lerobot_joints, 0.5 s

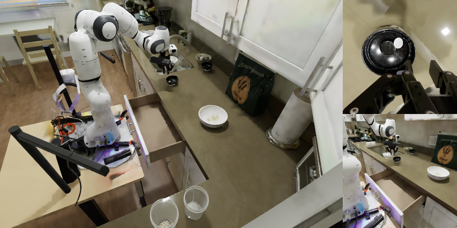R joints 13 3 14 -129 4 142 -19, 506 263 295, 11 12 -99, -70 72 2, 32. Camera 69 -880 1013, 28 67 -69, 92 -39 0
{"j1.pos": 12.6, "j2.pos": 3.5, "j3.pos": 13.9, "j4.pos": -128.9, "j5.pos": 4.3, "j6.pos": 142.0, "j7.pos": -19.1, "grip.pos": 36}

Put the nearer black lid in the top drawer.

{"j1.pos": 13.1, "j2.pos": 4.5, "j3.pos": 13.9, "j4.pos": -128.5, "j5.pos": 3.5, "j6.pos": 143.5, "j7.pos": -19.0, "grip.pos": 36}
